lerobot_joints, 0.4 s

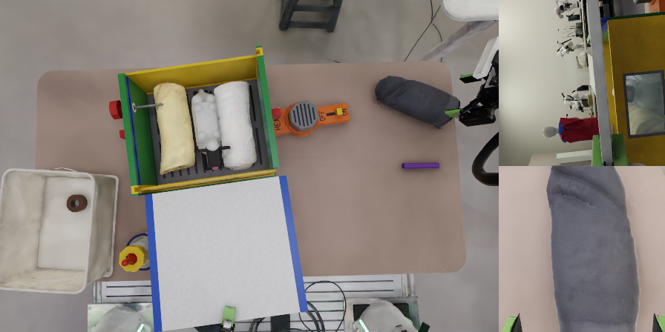R joints -44 18 34 -102 10 121 -79, 648 -493 139, 15 30 -94, 90 -44 0, 87. L joints -71 -30 -29 -162 78 106 -45, 190 44 222, 97 -19 -13, -13 -2 -99, 7. Camera 451 -5 845, 6 1 -100, -2 -100 -1
{"right_j1.pos": -44.2, "right_j2.pos": 17.7, "right_j3.pos": 33.8, "right_j4.pos": -101.5, "right_j5.pos": 9.8, "right_j6.pos": 121.2, "right_j7.pos": -79.5, "right_grip.pos": 100, "left_j1.pos": -71.3, "left_j2.pos": -30.0, "left_j3.pos": -28.5, "left_j4.pos": -161.7, "left_j5.pos": 78.0, "left_j6.pos": 106.2, "left_j7.pos": -45.0, "left_grip.pos": 8}

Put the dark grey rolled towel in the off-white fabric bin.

{"right_j1.pos": -43.0, "right_j2.pos": 20.9, "right_j3.pos": 33.8, "right_j4.pos": -101.0, "right_j5.pos": 8.1, "right_j6.pos": 123.1, "right_j7.pos": -80.6, "right_grip.pos": 100, "left_j1.pos": -71.3, "left_j2.pos": -30.6, "left_j3.pos": -27.7, "left_j4.pos": -162.8, "left_j5.pos": 78.8, "left_j6.pos": 106.8, "left_j7.pos": -45.3, "left_grip.pos": 0}
